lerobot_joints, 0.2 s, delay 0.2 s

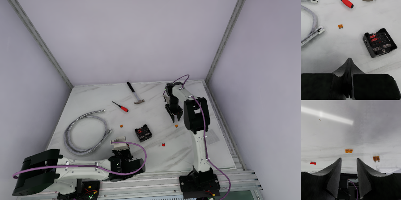R joints 10 132 109 -76 1 -5, 365 -241 42, -17 -5 -98, 27 -96 1, 34. L joints -81 89 41 -25 -72 -77, 193 74 93, 95 7 -29, 10 -99 7, 0. Camera -91 -61 842, 62 -2 -78, -5 -100 -1
{"right_j1.pos": 10.5, "right_j2.pos": 132.3, "right_j3.pos": 108.8, "right_j4.pos": -76.1, "right_j5.pos": 1.3, "right_j6.pos": -4.6, "right_grip.pos": 40, "left_j1.pos": -80.8, "left_j2.pos": 89.4, "left_j3.pos": 41.0, "left_j4.pos": -25.2, "left_j5.pos": -72.4, "left_j6.pos": -76.8, "left_grip.pos": 0}

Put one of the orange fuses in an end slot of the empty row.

{"right_j1.pos": 10.4, "right_j2.pos": 133.5, "right_j3.pos": 107.7, "right_j4.pos": -75.5, "right_j5.pos": 1.2, "right_j6.pos": -4.2, "right_grip.pos": 41, "left_j1.pos": -80.8, "left_j2.pos": 89.4, "left_j3.pos": 41.0, "left_j4.pos": -25.2, "left_j5.pos": -72.4, "left_j6.pos": -76.8, "left_grip.pos": 0}
